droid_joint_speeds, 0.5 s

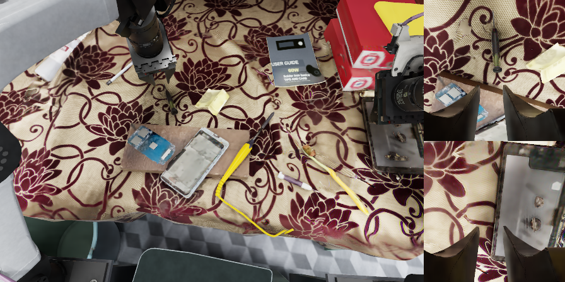R joints 0 90 58 -28 3 -5, 351 -331 83, 50 -5 -86, 5 -99 9, 28. L joints -25 121 110 -63 -14 -43, 413 148 115, 33 11 -94, 33 -94 1, 27. Camera 54 -1 558, 43 5 -90, 5 -100 -3

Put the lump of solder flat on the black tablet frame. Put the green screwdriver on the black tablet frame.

[0.33, 0.12, 0.06, 0.03, 0.11, 0.23, 0.67, 0.11, -0.29, -0.21, -0.01, 0.02, 0.21, 0.69]
